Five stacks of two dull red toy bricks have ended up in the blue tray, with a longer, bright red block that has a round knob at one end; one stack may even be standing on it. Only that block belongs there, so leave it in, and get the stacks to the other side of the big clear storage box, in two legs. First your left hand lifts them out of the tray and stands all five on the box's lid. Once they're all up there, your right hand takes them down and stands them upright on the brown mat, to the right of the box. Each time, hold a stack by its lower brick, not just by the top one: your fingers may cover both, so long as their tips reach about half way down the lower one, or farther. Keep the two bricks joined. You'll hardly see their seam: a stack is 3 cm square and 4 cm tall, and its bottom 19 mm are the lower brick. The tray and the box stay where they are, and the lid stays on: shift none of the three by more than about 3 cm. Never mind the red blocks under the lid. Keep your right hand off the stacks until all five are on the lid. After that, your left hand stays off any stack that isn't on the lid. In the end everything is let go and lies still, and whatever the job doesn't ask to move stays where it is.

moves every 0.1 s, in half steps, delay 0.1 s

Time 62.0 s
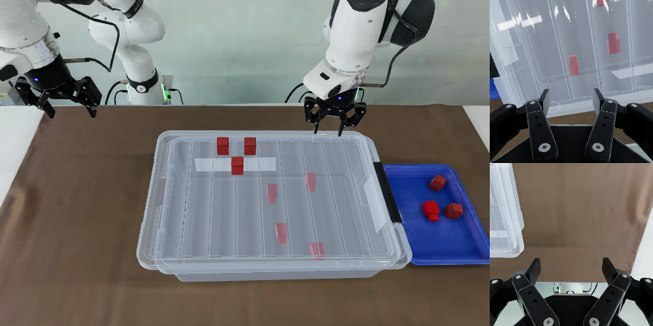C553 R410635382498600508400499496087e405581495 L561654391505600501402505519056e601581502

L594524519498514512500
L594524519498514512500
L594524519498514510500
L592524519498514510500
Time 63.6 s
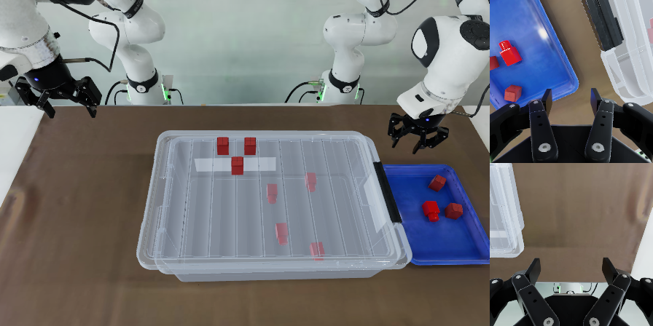C553 R410635382498600508400499496087e405581495 L617672393503600502409502541051e609579509

L580562506496514506500
L580566504496514506500
L582568502496516506500
L582568502496514506500
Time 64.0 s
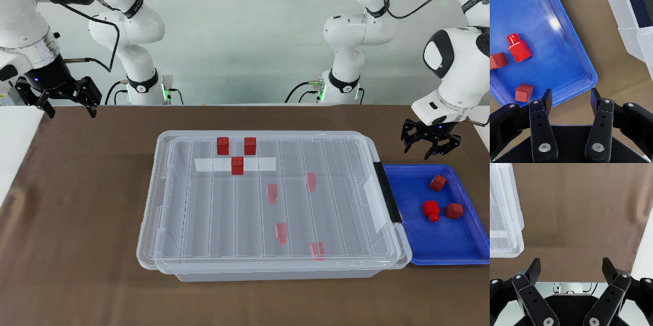C553 R410635382498600508400499496087e405581495 L629679394502600502412501547051e611579507

L582566502496514506500
L582566500494514506500
L580566500494514506500
L580566502494514506500
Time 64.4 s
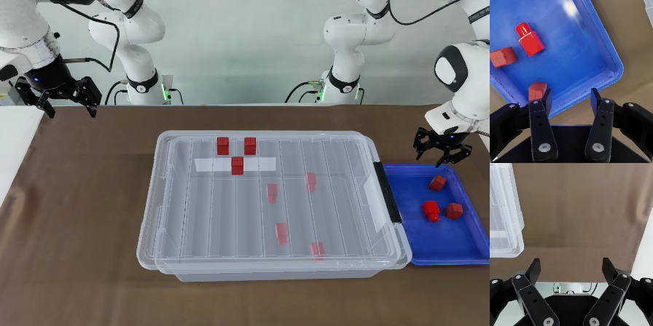C553 R410635382498600508400499496087e405581495 L642688394503600503415501552051e613581502

L574562502494512506500
L564556502494510506500
L552548499494508508500
L532532499494506508500
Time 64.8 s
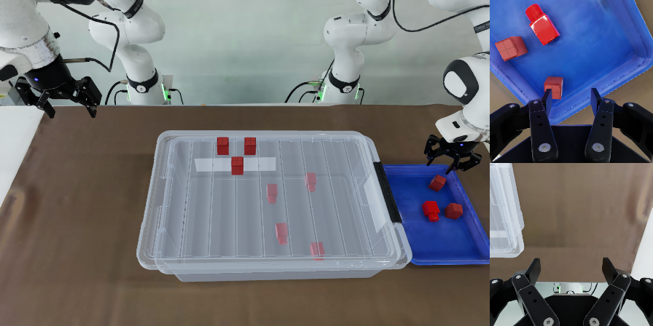C553 R410635382498600508400499496087e405581495 L653696394503600503418501557051e615582497

L528526497494506508500
L526520497494504508500
L526518495492504508500
L526518493492504506500
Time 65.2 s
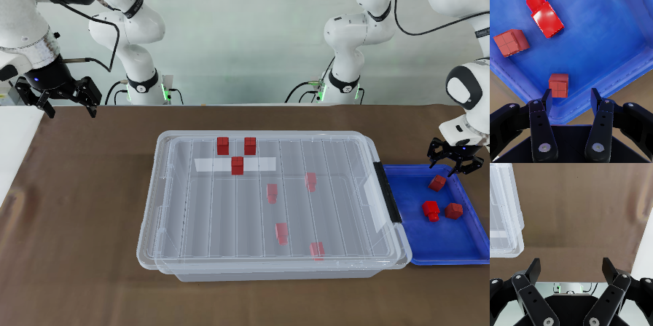C553 R410635382498600508400499496087e405581495 L657700395503600504419500559051e616583494

L524518493492504506500
L522518493494502506500
L522518493494502506500
L524516493494502506500
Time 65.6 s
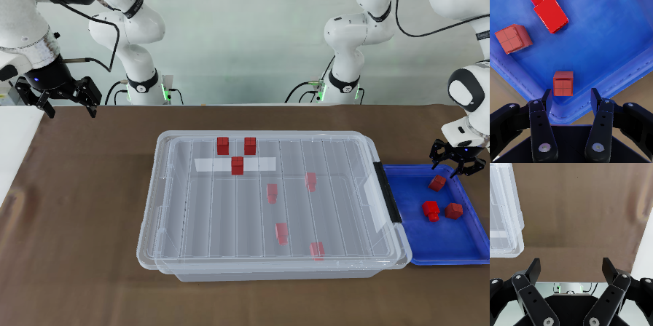C553 R410635382498600508400499496087e405581495 L659702395503600503420500560051e617583493

L520512491492502508500
L516510490492502508500
L512506490492502506500
L508504492494500506500
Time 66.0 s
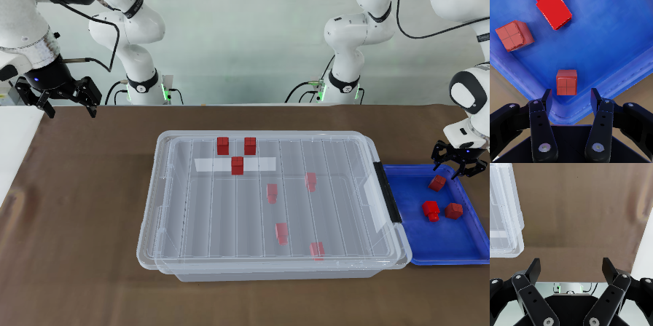C553 R410635382498600508400499496087e405581495 L661703395503600503421500561051e617584492

L506504492494500506500
L506504492494500506500
L508504494494500504500
L506504496
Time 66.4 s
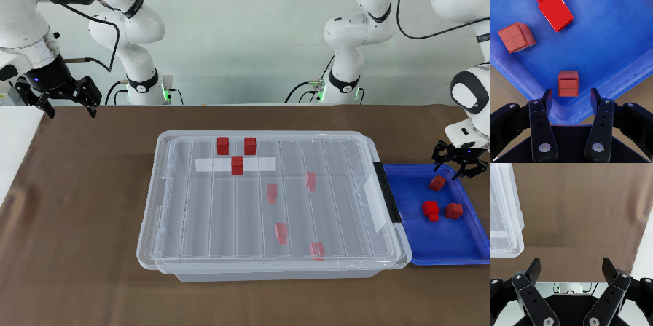C553 R410635382498600508400499496087e405581495 L662703394501600502421500561051e618584492

hold
hold
hold
hold
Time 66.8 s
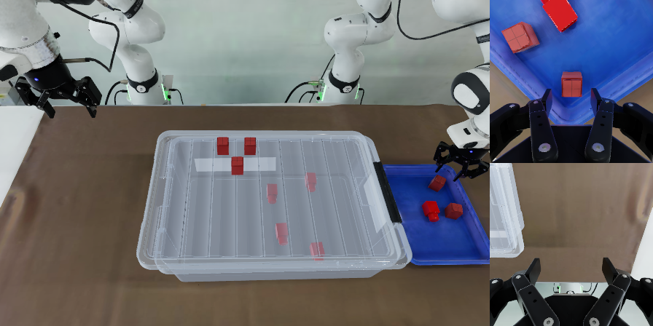C553 R410635382498600508400499496087e405581495 L663704394500600500421500561051e618584491

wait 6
L498526502
L498546502
L498560502
L498556502
L498550500
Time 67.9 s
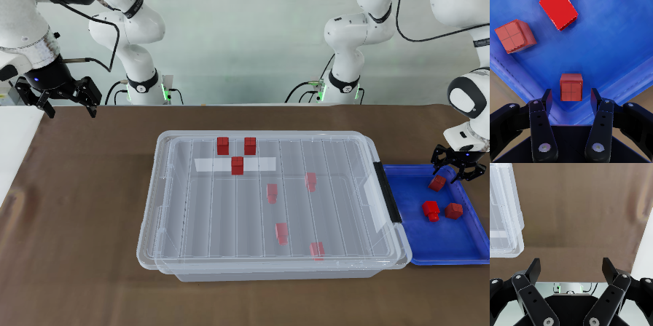C553 R410635382498600508400499496087e405581495 L662709394500600500421500561051e618585489

L498540500
L498532500
L498528500
L498524500
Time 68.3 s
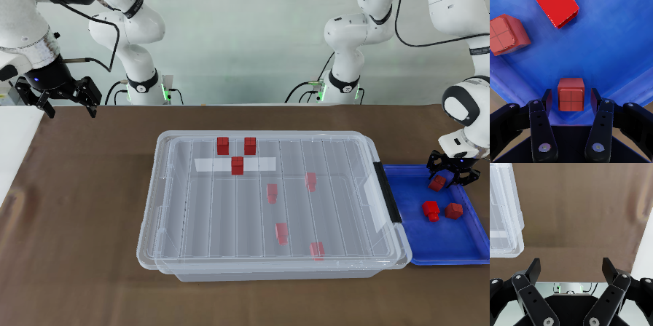C553 R410635382498600508400499496087e405581495 L662715394501600500421500561051e619587486

L498524500
L498524500
L498524500
L498518500
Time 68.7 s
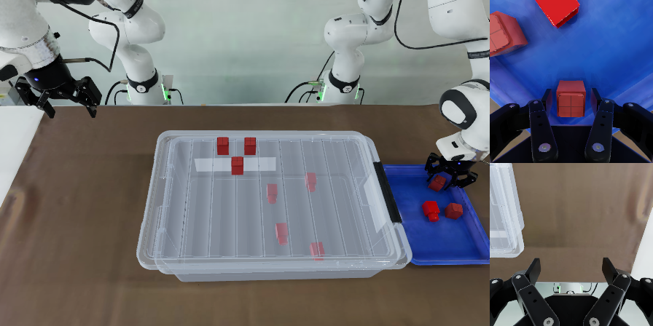C553 R410635382498600508400499496087e405581495 L662718394501600500421500561051e619587484

L498512500
L498506500
L498504500
hold
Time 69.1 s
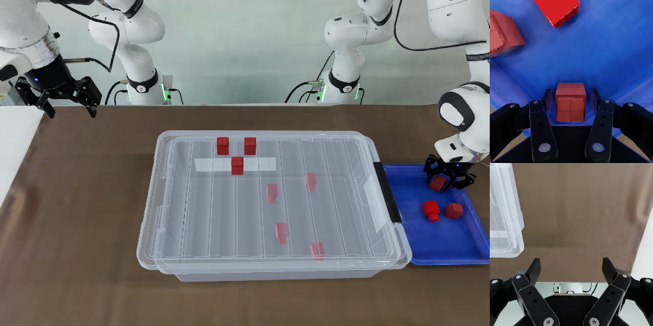C553 R410635382498600508400499496087e405581495 L662719394501600500421500561051e619588483

hold
hold
hold
hold
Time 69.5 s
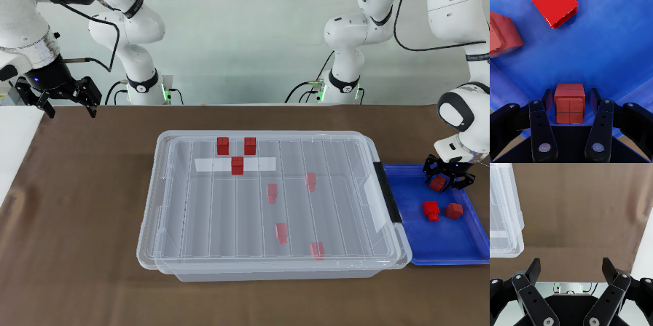C553 R410635382498600508400499496087e405581495 L662720394500600500421500561051e619588483

hold
hold
hold
L500500500500500500460
L500500500500500500460
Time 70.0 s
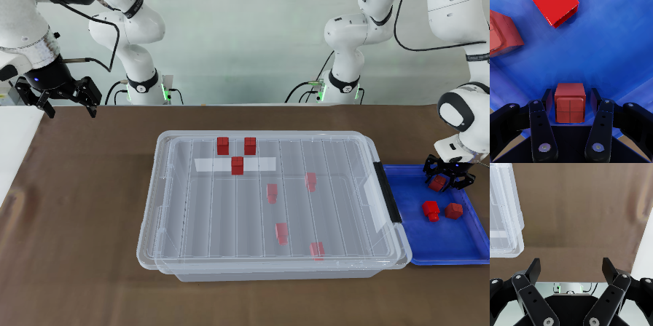C553 R410635382498600508400499496087e405581495 L662720394500600500421500561051e619588483

L500500500500500500460
L500500500500500500465
L500500500500500500469
L500500500500500500469
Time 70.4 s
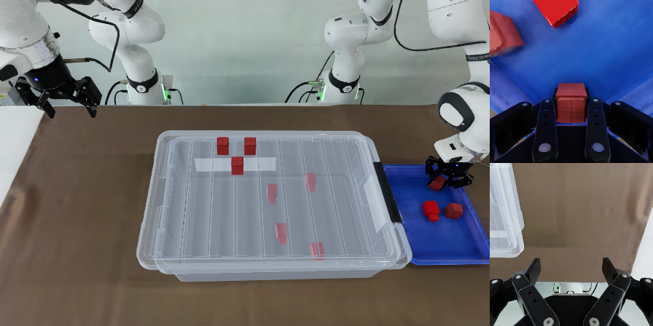C553 R410635382498600508400499496087e405581495 L662720394500600500421500561031e619588484

L494456500500500500469
L488412498
L454376495500510500490
L422352494502518500490
L394352495502524498490
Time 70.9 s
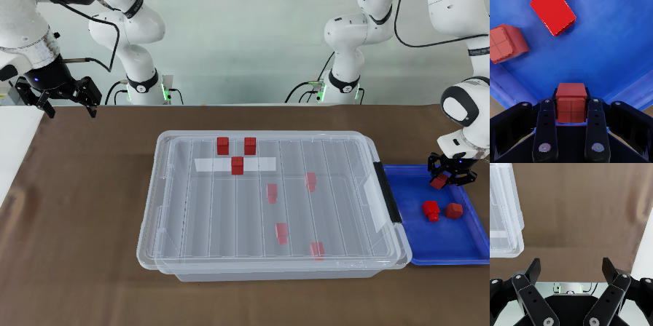C553 R410635382498600508400499496087e405581495 L659712393499600499422500563031e618586487

L382362499504526496490
L380374501504526494490
L384382499504526492490
L388386497504524492490
